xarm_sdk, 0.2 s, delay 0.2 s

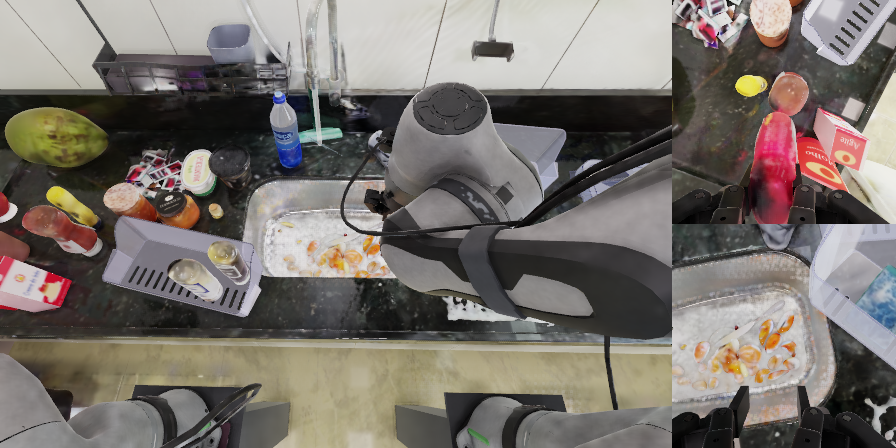R 390 -113 309, 21 -3 -98, -17 -99 -1, 44. L 371 676 471, -3 3 -100, -92 -39 2, 31. Camera 74 -3 863, 47 2 -88, 2 -100 -1
right.set_servo_cartesian([390.5, -113.1, 309.5, -179.6, -12.2, -10.0])
right.set_gripper_position(420)
left.set_servo_cartesian([371.4, 675.8, 471.4, 179.0, 2.0, -67.0])
left.set_gripper_position(301)

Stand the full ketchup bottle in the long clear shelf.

right.set_servo_cartesian([390.7, -113.0, 309.7, -179.6, -12.2, -10.0])
right.set_gripper_position(424)
left.set_servo_cartesian([363.6, 610.0, 479.6, 180.0, -0.1, -74.4])
left.set_gripper_position(3)
